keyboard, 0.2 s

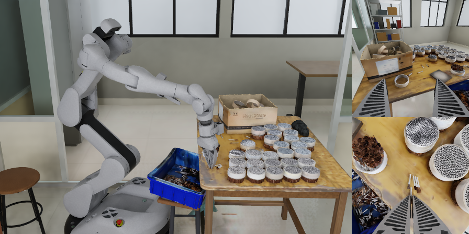R 173 821 1563, 15 98 13, 66 0 -75, 3. L 40 660 2115, 88 38 -30, -33 1 -95, 119. Camera 843, 0 34 94, 100 0 0

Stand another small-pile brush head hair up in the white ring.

R> d1 r13 w1 k3 q4 j1 x3
